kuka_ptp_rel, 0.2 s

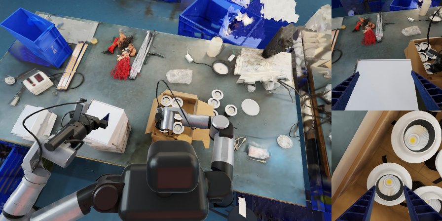R joints -81 -33 76 -95 -65 76 -30, 385 -11 94, 23 9 -97, 38 -92 0, 52. L joints 66 78 102 -141 107 51 74, 342 313 454, 79 -22 -57, -30 -95 -5, 103. Camera 24 6 1213, 39 -2 -92, -1 -100 2

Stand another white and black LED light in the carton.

R: PTP_REL {A1 0.84, A2 0.22, A3 -0.91, A4 -0.01, A5 0.76, A6 0.76, A7 -0.30}
R: GRIP(68.4)
